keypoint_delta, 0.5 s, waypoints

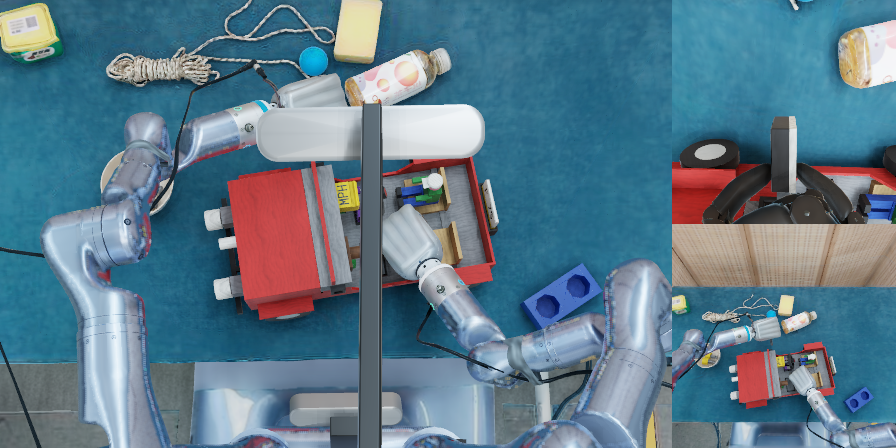R 101 1304 284, -20 96 -16, -64 0 77, 24, tips -30 99 110, -51 118 133, -53 87 95, -55 85 65, -70 83 53. L -30 1204 470, 1 100 -2, 98 -1 21, 15, tips 19 102 110, 43 111 135, 38 76 82, 48 75 63, 62 70 51. Camera 1346, 0 97 25, 100 0 0

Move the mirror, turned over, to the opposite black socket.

R504509497501499496507501489t500500500i500500500 L499515486477500511506499519t500500500i500500500r500500500l500500500
